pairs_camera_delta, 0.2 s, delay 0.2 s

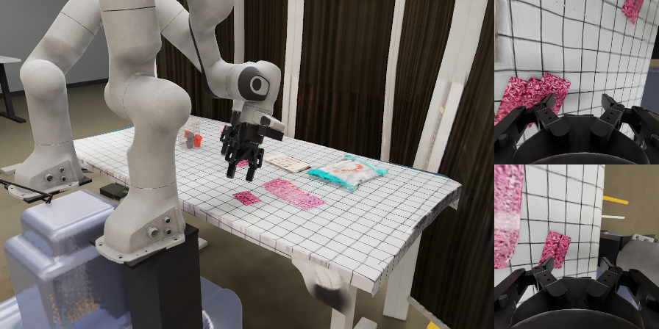R -20 38 1131, -25 97 4, -58 -12 -81, 85. L -54 -31 1400, -27 96 4, -58 -13 -81, 85. Camera 524, 0 -93 -37

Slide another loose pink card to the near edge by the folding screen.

R: position x=+0 y=+0 z=+0 rotation rx=+0.0 ry=+0.0 rz=+0.0 | L: position x=-15 y=+25 z=+7 rotation rx=-0.2 ry=-0.1 rz=-0.4
